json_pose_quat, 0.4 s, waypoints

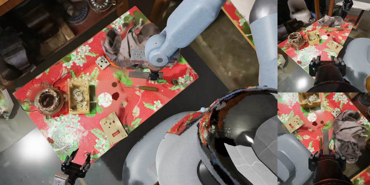R 334 -119 113, 1 2 -100, 73 -68 0, 26. L 265 284 89, 37 -55 -75, -83 -56 -1, 49. Camera 113 129 1287, 17 -13 -98, -62 -78 0
{"right": {"position": [0.334, -0.119, 0.113], "rotation": [0.005, -0.917, -0.399, -0.010], "gripper": 0.026}, "left": {"position": [0.265, 0.284, 0.089], "rotation": [0.165, 0.824, -0.442, 0.315], "gripper": 0.049}}

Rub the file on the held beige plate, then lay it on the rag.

{"right": {"position": [0.355, -0.164, 0.115], "rotation": [0.005, -0.920, -0.392, -0.012], "gripper": 0.000}, "left": {"gripper": 0.050}}
